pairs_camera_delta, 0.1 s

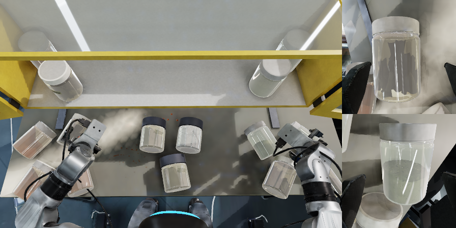R 430 94 740, 32 -7 94, 57 -78 -25, 81. L -298 73 762, -32 -28 90, 71 56 43, 82. Camera 805, 0 -41 -91

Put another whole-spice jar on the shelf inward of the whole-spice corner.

R: position x=+5 y=+1 z=-2 rotation rx=+0.1 ry=+0.6 rz=+0.8 grip=+1 | L: position x=-7 y=-2 z=-2 rotation rx=+0.5 ry=-0.8 rz=-1.0 grip=+1
